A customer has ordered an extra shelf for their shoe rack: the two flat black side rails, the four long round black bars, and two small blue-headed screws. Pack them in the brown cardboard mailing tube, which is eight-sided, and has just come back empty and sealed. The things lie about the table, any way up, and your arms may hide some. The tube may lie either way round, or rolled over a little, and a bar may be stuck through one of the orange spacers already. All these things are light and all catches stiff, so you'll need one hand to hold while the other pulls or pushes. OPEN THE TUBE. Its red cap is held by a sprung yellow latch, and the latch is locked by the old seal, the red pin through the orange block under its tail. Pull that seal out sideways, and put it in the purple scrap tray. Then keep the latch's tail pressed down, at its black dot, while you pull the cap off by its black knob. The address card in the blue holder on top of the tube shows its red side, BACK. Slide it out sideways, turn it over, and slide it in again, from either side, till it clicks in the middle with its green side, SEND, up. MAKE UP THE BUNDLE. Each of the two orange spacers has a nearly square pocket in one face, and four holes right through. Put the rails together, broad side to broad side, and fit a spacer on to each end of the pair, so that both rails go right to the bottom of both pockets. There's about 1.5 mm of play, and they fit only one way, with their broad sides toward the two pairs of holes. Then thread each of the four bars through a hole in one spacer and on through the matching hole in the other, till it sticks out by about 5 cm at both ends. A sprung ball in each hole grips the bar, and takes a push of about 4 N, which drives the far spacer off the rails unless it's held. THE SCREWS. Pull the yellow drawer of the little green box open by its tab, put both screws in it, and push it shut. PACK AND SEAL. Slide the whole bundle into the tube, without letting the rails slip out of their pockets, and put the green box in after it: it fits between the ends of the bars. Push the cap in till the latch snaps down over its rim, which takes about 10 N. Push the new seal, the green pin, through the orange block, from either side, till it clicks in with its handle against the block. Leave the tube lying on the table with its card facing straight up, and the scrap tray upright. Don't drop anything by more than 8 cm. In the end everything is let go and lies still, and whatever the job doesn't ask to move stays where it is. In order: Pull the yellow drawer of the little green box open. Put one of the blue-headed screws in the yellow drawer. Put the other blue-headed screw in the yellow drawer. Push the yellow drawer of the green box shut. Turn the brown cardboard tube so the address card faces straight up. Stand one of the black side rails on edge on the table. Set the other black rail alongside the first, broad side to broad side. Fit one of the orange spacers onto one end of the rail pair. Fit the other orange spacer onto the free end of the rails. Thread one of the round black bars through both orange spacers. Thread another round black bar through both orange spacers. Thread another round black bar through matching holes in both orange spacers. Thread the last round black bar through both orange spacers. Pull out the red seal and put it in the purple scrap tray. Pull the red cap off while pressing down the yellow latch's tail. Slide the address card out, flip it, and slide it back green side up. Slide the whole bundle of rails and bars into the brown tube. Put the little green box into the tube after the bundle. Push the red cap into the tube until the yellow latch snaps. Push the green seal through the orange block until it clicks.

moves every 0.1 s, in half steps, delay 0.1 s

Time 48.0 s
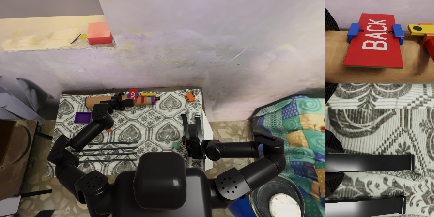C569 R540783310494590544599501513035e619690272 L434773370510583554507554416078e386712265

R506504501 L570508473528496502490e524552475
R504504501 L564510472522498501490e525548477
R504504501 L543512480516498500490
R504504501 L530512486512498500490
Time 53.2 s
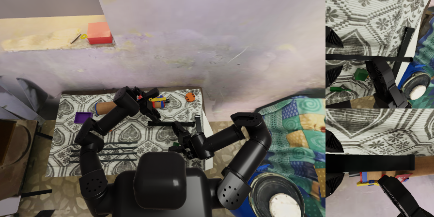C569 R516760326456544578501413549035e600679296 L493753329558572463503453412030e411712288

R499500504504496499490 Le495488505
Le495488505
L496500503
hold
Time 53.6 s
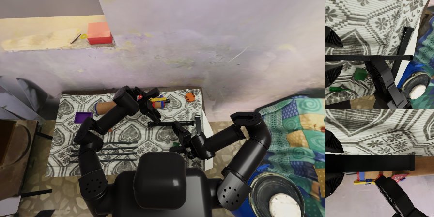C569 R515760326454542578499412547035e600678297 L494753329558572463503453412030e411711289

R499498504
hold
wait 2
L508512489
L517522480
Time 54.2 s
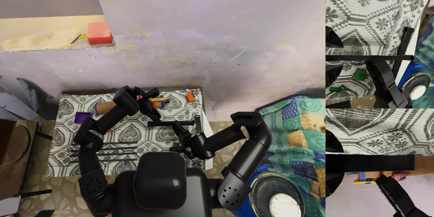C569 R515760327454542578499412547035e600678297 L494753329558573464503454411030e411712288

L526530475
L531532478502500500500
L525526481
L520518485
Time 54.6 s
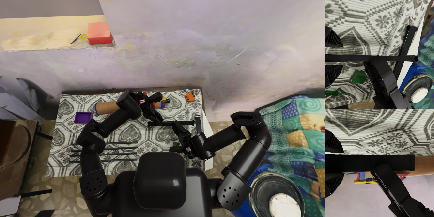C569 R515760327454542578499412547035e600678297 L498759325558573465504454411030e413715287

L511510493500502500470
L506502497498502500470
L502500498498500500479
L502498498500500498487
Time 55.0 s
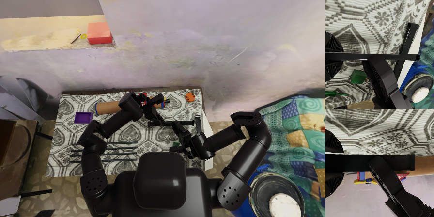C569 R515760327454542578499412547035e600678297 L500761325558573464503454411015e414716286

L502500498500500498486
L502498498500500500486
hold
hold
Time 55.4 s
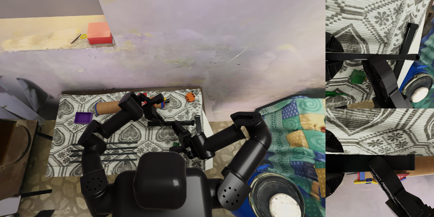C569 R515760327454542578499412547035e600678297 L500761324558573464503454411015e414716286

hold
hold
R500500500500500500523
R500500500500500500523
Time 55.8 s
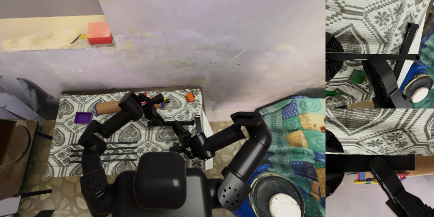C569 R515760327454542578499412547036e600678297 L500761324558573464504454411015e414716286

R500500500500500500519
R500500500500500500508
hold
hold
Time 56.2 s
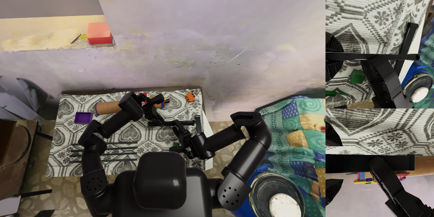C569 R515760327454542578499412547056e600677297 L500761324558573464503454411015e414716286

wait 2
R513488478
R526476457
R536486454491510505500
R540496461487518510500
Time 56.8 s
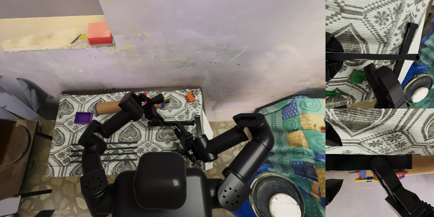C569 R519756321455543578501412548056e604677293 L500761324558573464503454411015e414716286

R536506473484524514500
R533514480479528517500
R530514486479530517500 L499510506508498499490
R532514486481532518500 L499520510518496500490
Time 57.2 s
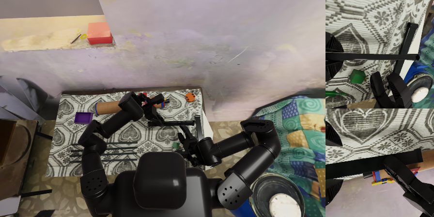C569 R526758317464548580517419556056e611680287 L500761325558574465503455411015e413717286

R530514486481530518500e532524456 L496534512526494503490
R532516486479530517500e533520452 L496538514530494502490
R532516486479530517500 L494540511530494502490
R532516486481530518500 L492542511530492502490
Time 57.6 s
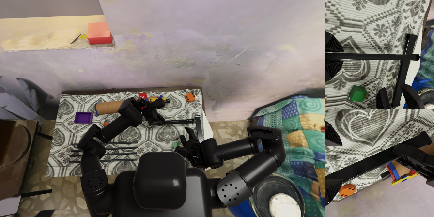C569 R533761314476556579542433561056e617683278 L500768329558581486509477403015e411722279

R534516486481532518500 L497538510528494502490
R534516486481532518500 L495536507526494501490
R534516488482530516500 L495528505518496502490
R536516487480530515500 L496524499510498501490
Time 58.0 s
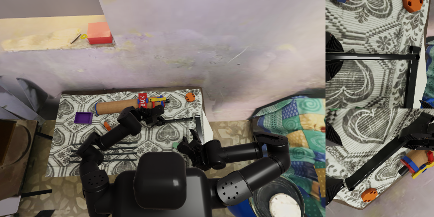C569 R539764311486564575563447557056e621684271 L499775331557582503513495401015e408727272

R534516486479530517500 L497526504508498501490
R534516486481530518500 L496534499506498501490
R534516486482530516500 L494534497
R534516486482530516500 L492530497
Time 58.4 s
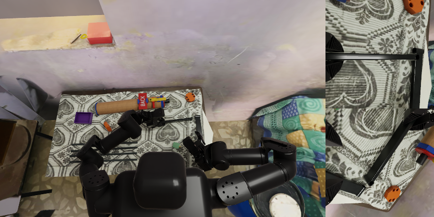C569 R546767308492573568580464548056e625683263 L500779332557582508513500401015e408729269

R532516488481530518500 L494518499498500502514
R534516486479532517500 L494510499500500502514
R536516487482532516500 L496504499500500500513
R534514490482530516500 L498504500500498500506
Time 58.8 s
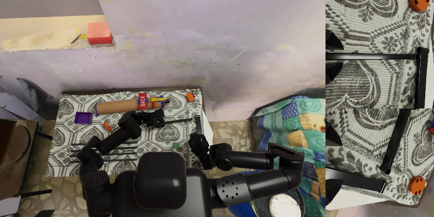C569 R551770306496580559591479535056e628681256 L499781332557582508513500401024e408730268

R534514488482530516500 L496504499
R533512492484530516500 L496502499
R529512492486526514500
R527508496488522511500
